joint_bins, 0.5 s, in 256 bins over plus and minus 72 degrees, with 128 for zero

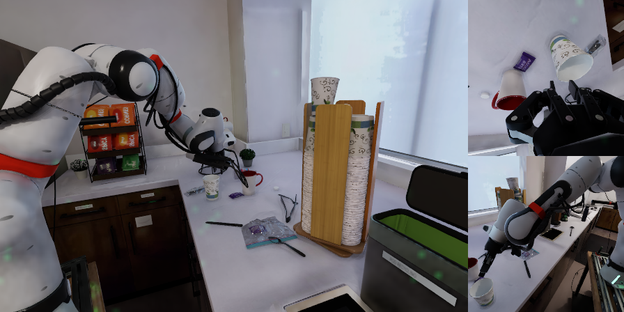R joints 3 31 25 -107 17 163 -26, 663 349 152, 28 43 -86, -56 80 22, 34. Camera 130 -562 511, 55 79 -27, 81 -58 -5

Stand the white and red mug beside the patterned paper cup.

126 150 126 170 105 97 84 121
